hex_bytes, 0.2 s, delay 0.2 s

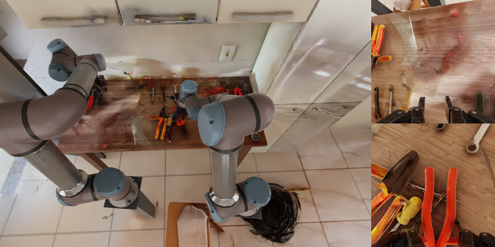R -39 1022 639, -19 98 -1, 83 17 53, 53. L -470 847 726, 30 95 1, -95 30 -4, 34. Camera 1047, 0 86 51, 100 0 0

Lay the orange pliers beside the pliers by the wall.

8107EF799800800800DB77FC7FB8008008008009C6
